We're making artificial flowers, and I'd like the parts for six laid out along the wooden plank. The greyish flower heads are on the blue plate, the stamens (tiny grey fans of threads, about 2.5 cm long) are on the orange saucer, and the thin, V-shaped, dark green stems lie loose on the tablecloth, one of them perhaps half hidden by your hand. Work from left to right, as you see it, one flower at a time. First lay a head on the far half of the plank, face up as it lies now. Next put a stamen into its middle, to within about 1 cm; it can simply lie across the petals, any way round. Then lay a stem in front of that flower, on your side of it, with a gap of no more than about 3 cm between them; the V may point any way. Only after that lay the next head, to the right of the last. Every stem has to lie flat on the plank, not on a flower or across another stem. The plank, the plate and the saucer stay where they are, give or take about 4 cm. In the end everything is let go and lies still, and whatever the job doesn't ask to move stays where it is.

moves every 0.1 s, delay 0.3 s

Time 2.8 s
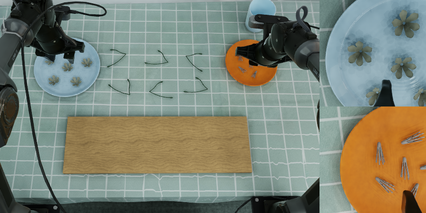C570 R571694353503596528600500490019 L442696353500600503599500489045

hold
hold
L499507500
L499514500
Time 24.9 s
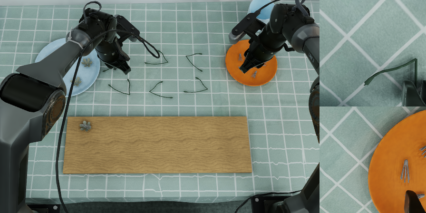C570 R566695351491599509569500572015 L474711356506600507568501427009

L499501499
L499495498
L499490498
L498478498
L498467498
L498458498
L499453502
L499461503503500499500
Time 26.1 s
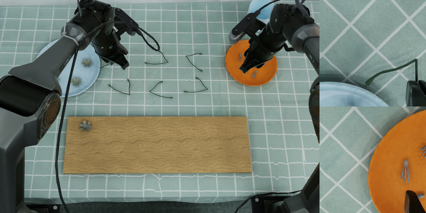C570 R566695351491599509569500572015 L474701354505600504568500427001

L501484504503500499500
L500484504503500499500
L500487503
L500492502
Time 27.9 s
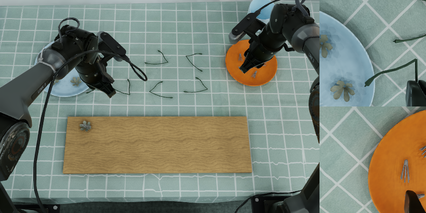C570 R566695351491599509569500572015 L467696334504600504568500427001

L488521438
L492524453
L498523475
L501521490
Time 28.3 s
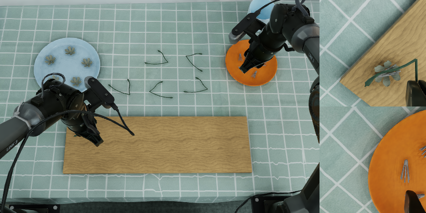C570 R566695351491599509569500572015 L461698302504600504567500426001

L503516498
L502514499
L501511497
L501508497
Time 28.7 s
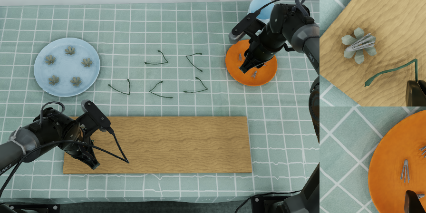C570 R566695351491599509569500572015 L459704294505600505567501426001

L501506497
L500506496
L500506497
L501506497
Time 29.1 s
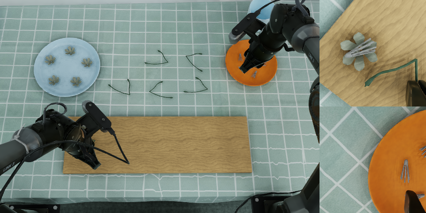C570 R566695351491599509569500572015 L460706294505600506567501426001

L501504497
L500502498
hold
hold
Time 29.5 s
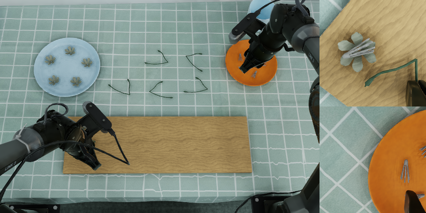C570 R566695351491599509569500572015 L460707294505600506567501425001

L500500499500501500514
L500499499500501500513
L500492500500500500508
L500485500
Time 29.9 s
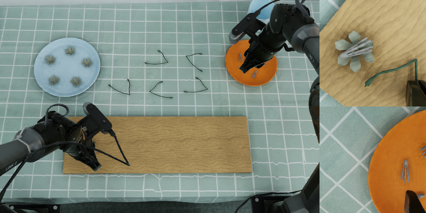C570 R566695351491599509569500572015 L460707293505600506567501425003

L497477510500497500500
L495472520500494500500
L490473543500488500531
L485476560500483500531
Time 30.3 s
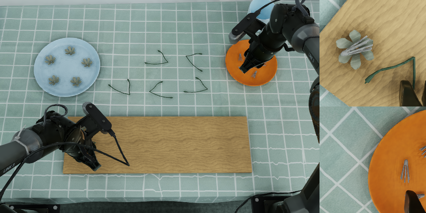C570 R566695351491599509569500572015 L460705294505600506567501425013

L482484573500479500517
L480491577499478500500
L480495579499477500500
L480496580499475500500
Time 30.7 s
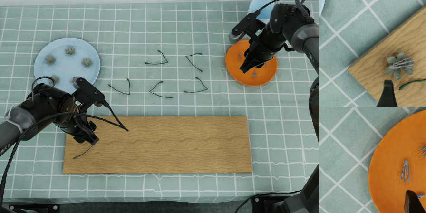C570 R566695351491599509569500572015 L457698309505600508577501437043

L480495579499475500500
L479495579499475500500
L480495571499477501500
L481494562499479501500
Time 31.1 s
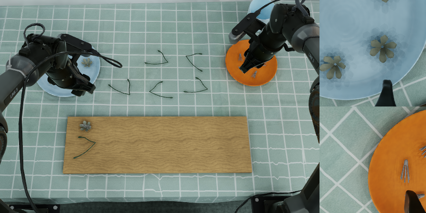C570 R566695351491599509569500572015 L451697336504600509591500459043

L485495541499485501500
L489495523499491501500
L492495509499495501500
L494495503
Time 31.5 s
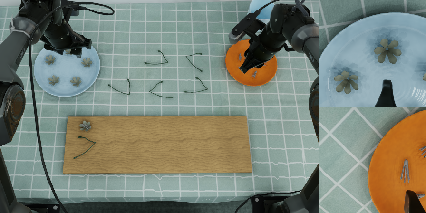C570 R566695351491599509569500572015 L446697359503600509598499481043

L494495501
L494495501
L494494501
L495495500
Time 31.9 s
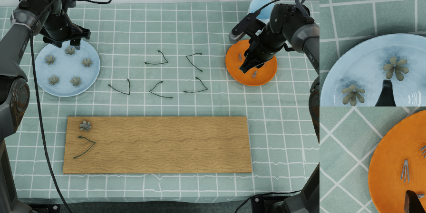C570 R566695351491599509569500572015 L445698364502600509599499488043

L497497500
L499498500
L500498500
L500498501
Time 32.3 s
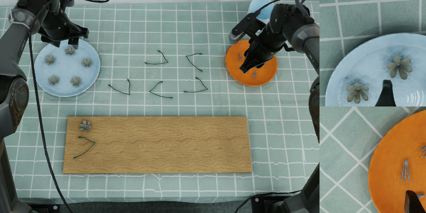C570 R566695351491599509569500572015 L443697364501600508599500489043

hold
hold
hold
hold
L500506500
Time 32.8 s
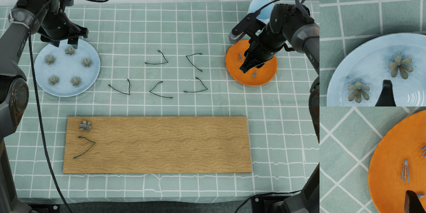C570 R566695351491599509569500572015 L443697364501600508599500489043

L500512501
L499521501
L498529501
L498532501
L499531502
L500524502
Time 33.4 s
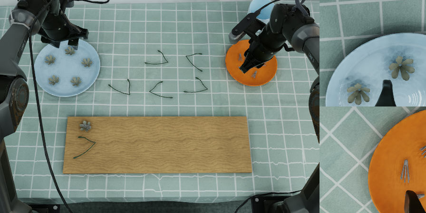C570 R566695351491599509569500572015 L443698364501600508599500489043

L500519502
L500513501
L500509500
L500508500
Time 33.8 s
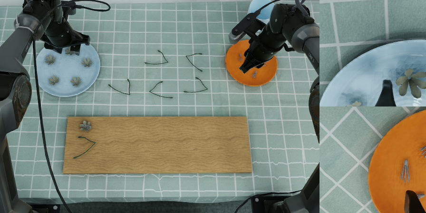C570 R566695351491599509569500572015 L442706364501600508599500490043

L500507500
L500507500
L500507500
L500506499
L500504499
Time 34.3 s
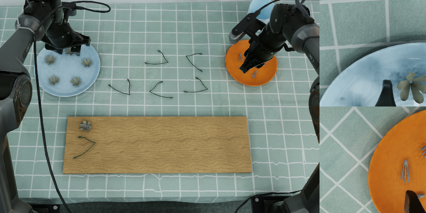C570 R566695351491599509569500572015 L442707365501600508599500490043

hold
hold
hold
hold
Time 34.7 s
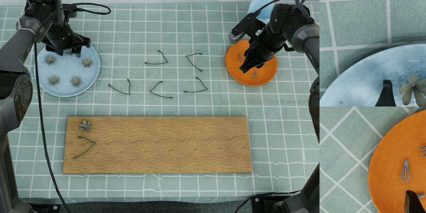C570 R566695351491599509569500572015 L442709365501600508599500490043

R499506500 L500500500500500500478
R499513501500498500500 L500500500500500500478
R498522501500496500500 L500500500500500500488
R498528501500494500500 L500500500500500500489
R497528501500496500500 L500500500500500500490
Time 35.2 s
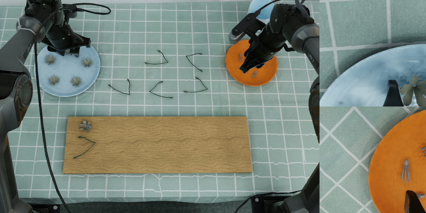C570 R566695351491599509569500572015 L442709365501600508599500490034

R497526501 L500500500500500500490
R496520501 L500495500
R495515500 L500490499
R495509499 L502480495
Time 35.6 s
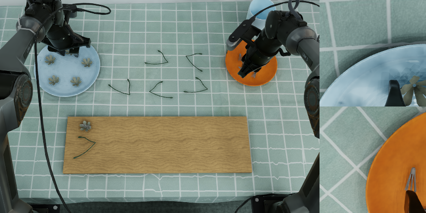C570 R566703352491599508565500576015 L442709365501600508599500490032

R496506499 L504470491500502500490
R496504499 L513465475500506500490
R496503499 L520467460499510500490
R496503499 L531478446499515501490
